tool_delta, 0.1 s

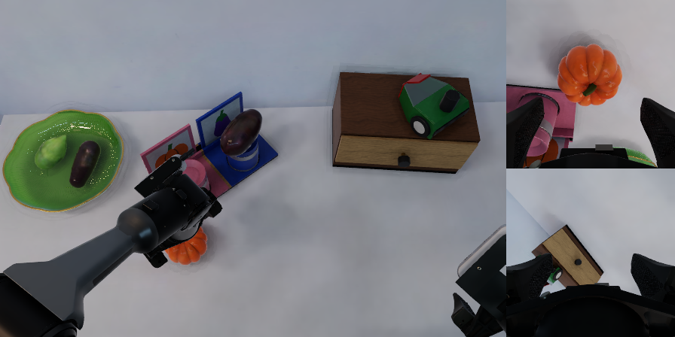R 323 660 193, 9 75 66, -63 56 -54, 96. L -147 765 307, -19 97 18, -70 0 -71, 99. Camera 855, -2 87 49, 100 2 0

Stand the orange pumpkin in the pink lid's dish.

R500500500500500500501 L505499519500500500501
